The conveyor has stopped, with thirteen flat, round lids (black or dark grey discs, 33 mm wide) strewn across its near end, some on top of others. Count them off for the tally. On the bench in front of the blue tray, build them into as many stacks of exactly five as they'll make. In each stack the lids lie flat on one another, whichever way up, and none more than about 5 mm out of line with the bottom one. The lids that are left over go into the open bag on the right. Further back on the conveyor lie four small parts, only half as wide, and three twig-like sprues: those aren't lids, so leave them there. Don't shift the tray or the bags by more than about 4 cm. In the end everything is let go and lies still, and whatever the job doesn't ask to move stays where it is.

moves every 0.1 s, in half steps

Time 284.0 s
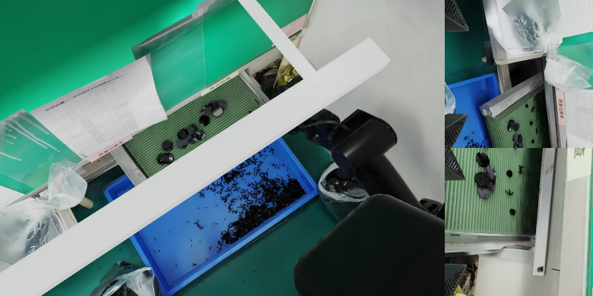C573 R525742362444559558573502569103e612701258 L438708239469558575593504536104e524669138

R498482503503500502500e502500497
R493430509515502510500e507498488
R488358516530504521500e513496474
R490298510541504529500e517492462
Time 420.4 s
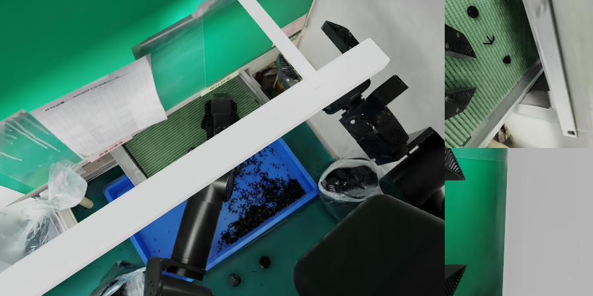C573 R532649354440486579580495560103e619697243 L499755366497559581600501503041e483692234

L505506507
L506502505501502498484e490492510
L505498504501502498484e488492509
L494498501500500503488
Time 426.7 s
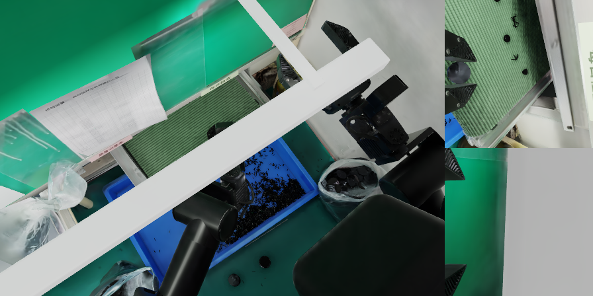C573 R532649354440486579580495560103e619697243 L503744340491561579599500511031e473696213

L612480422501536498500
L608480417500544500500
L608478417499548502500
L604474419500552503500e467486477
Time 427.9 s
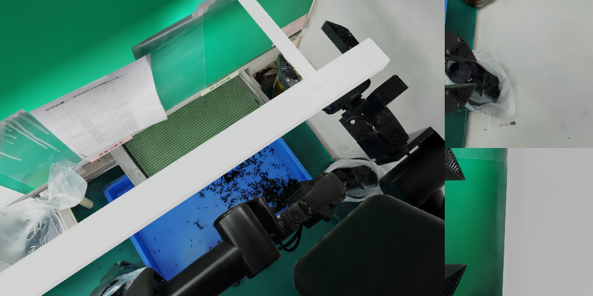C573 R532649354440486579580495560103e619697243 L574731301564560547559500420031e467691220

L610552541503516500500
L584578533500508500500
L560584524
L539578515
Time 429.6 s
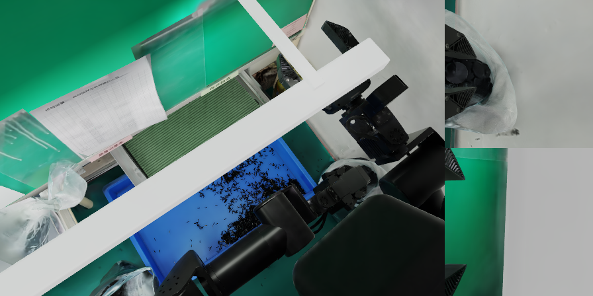C573 R532649354440486579580495560103e619697243 L593753309566560544555501416040e485695228

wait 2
L496490499
L491480495
L476458491
L463442489
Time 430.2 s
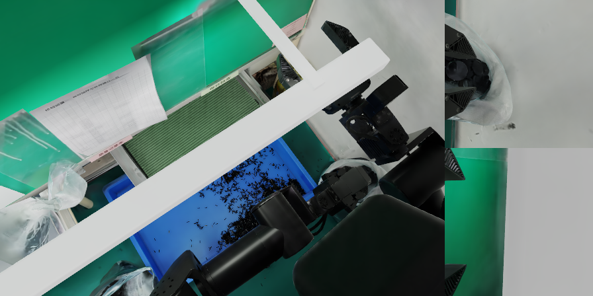C573 R532649354440486579580495560103e619697243 L591746306567560544555500416040e482695227

L451422485
L440412479
L414426473
L392444469
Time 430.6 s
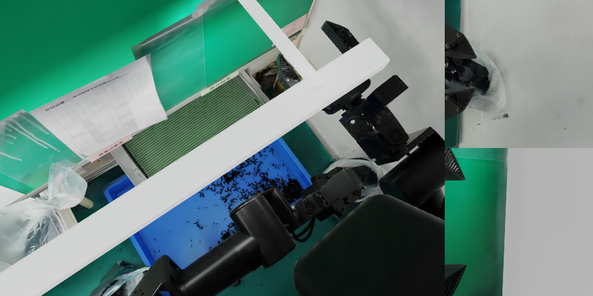C573 R532649354440486579580495560103e619697243 L579730301568560544554500416040e470691223

L371480483
L366498499e418466433
L362514524500486503500e442476432
L368518536499474502500
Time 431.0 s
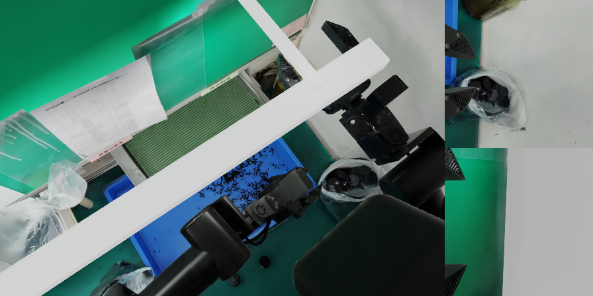C573 R532649354440486579580495560103e619697243 L553729302565559548559501419040e456686210

L378522542497460500500
L383524548499446502500
L399524541497442500500
L407524534497444498500
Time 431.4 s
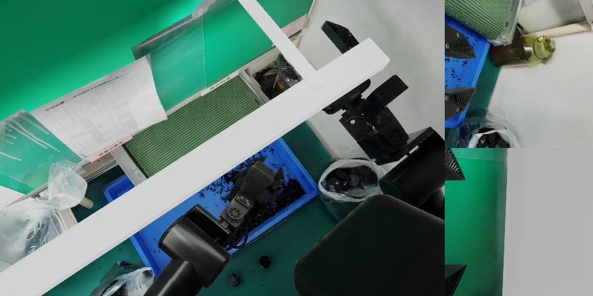C573 R532649354440486579580495560103e619697243 L530732313542560568585502447040e457688200

L412520535500446497500e552538457
L409522538498444499500e563540468
L418522533495450496500
L426520533498460496500
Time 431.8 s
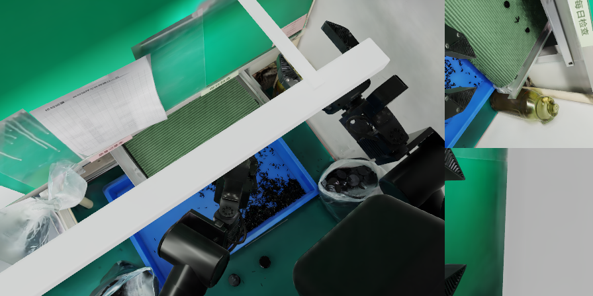C573 R532649354440486579580495560103e619697243 L511736321514560579598501481040e466694195

L442514526500474497500
L461512518498484499500
L480506510500492500500
L496502502
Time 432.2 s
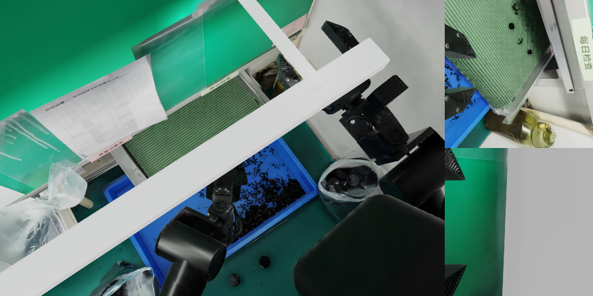C573 R532649354440486579580495560103e619697243 L504737324507560580600501491040e469696196

hold
hold
hold
hold
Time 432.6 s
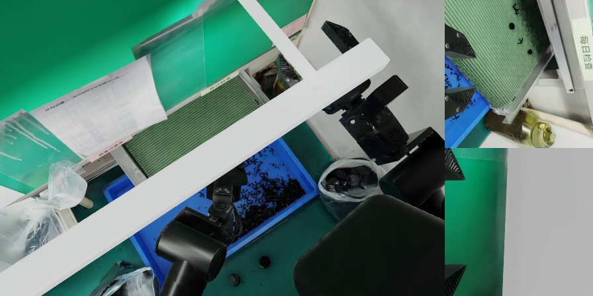C573 R532649354440486579580495560103e619697243 L504737324507560580600501491040e469696195

hold
hold
hold
hold
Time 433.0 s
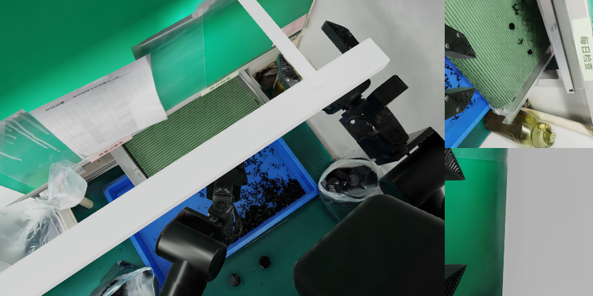C573 R532649354440486579580495560103e619697243 L504737324506560580600501492040e469696195

hold
hold
hold
hold
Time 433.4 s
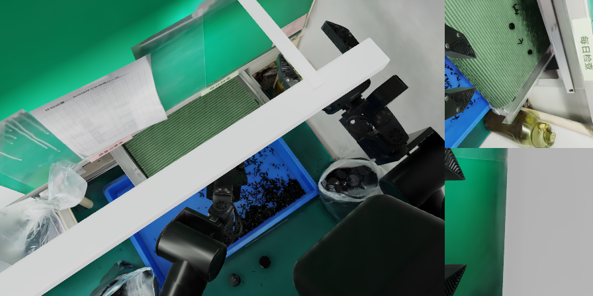C573 R532649354440486579580495560103e619697243 L504737324506560580600501491040e469696195

done
